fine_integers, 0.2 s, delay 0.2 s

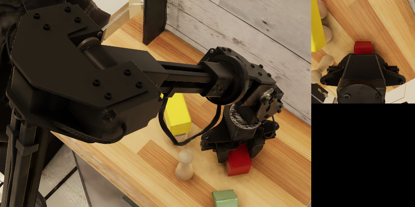R 309 -81 19, -1 1 -100, 77 -64 -1, 30. Camera 15 -179 637, 40 32 -86, 63 -78 0
30891,-8051,1946,-28350,-13304,111,2956

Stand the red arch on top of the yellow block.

31704,-3582,8007,-28218,-13590,-14,1874
